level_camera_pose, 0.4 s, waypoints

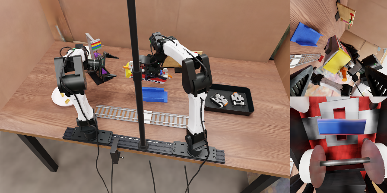R 8 747 825, -44 88 19, -7 -24 97, 68. L -155 704 820, 92 30 25, 15 -86 48, 89. Camera 919, 0 75 66, 100 0 0
R502687456456588519493476597068 L461676455592530525515414548089

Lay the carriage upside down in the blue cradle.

R505690456473595516498483599027 L461677453591533525525408531089
